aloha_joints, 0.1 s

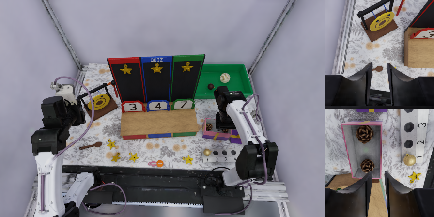R joints 8 88 76 -81 19 104, 259 -290 156, 0 -33 -94, -100 8 -3, 24. L joints 6 49 71 -58 -1 -1, 226 338 304, 81 12 -58, 14 -99 -1, 28. Camera -148 -20 999, 51 1 -86, 4 -100 1
[0.112, 0.848, 1.238, -1.012, -0.018, -0.012, 0.33, 0.136, 1.541, 1.333, -1.421, 0.334, 1.809, 0.28]

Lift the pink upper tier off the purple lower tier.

[0.112, 0.848, 1.238, -1.012, -0.018, -0.012, 0.33, 0.115, 1.559, 1.313, -1.416, 0.373, 1.790, 0.28]
